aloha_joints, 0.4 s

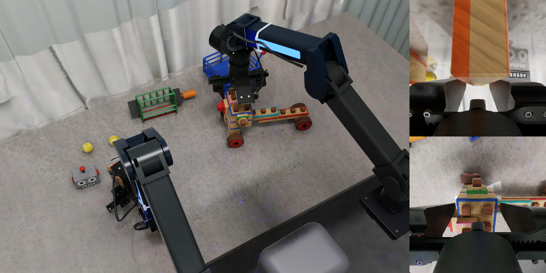R joints 14 151 136 -75 1 -144, 488 -136 131, -1 -1 -100, -37 -93 1, 78. L joints -3 145 45 72 -13 -7, 454 264 26, 85 16 -50, -19 98 0, 32. Camera -169 354 1037, 51 -29 -81, -51 -86 -1
[-0.054, 2.539, 0.792, 1.260, -0.222, -0.131, 0.38, 0.250, 2.628, 2.373, -1.308, 0.022, -2.514, 0.93]

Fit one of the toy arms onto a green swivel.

[-0.050, 2.552, 0.818, 1.248, -0.207, -0.127, 0.33, 0.250, 2.621, 2.345, -1.275, 0.023, -2.514, 0.88]
